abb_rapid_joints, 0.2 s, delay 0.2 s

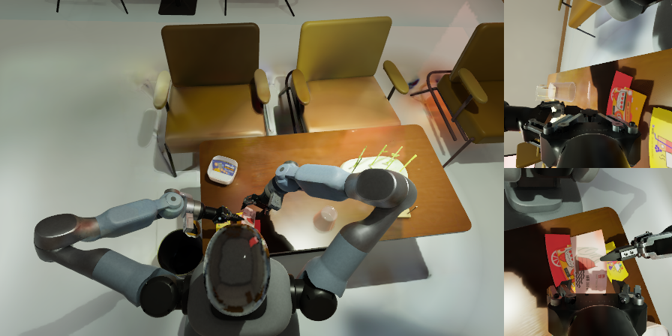R joints -101 -62 58 117 24 27 -22, 342 -32 88, -9 46 -89, 28 86 42, 73. L joints 133 24 -78 -123 16 -30 2, 307 -3 105, -1 -89 -45, -16 45 -88, 1. Camera -95 -15 1231, 50 -2 -87, -1 -100 2
T_ROB_R: MoveAbsJ [-100.7,-61.5,58.1,116.6,23.6,26.7,-22.2], vmax, fine, tool0;
T_ROB_R: g_MoveTo 73.2;
T_ROB_L: MoveAbsJ [133.4,23.6,-78.5,-122.8,15.7,-29.9,1.7], vmax, fine, tool0;
T_ROB_L: g_MoveTo 1.2;

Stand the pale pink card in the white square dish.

T_ROB_R: MoveAbsJ [-99.8,-61.1,57.9,116.6,24.0,27.4,-22.9], vmax, fine, tool0;
T_ROB_R: g_MoveTo 74.4;
T_ROB_L: MoveAbsJ [132.8,23.3,-78.4,-121.7,14.6,-30.0,2.9], vmax, fine, tool0;
T_ROB_L: g_MoveTo 0.0;
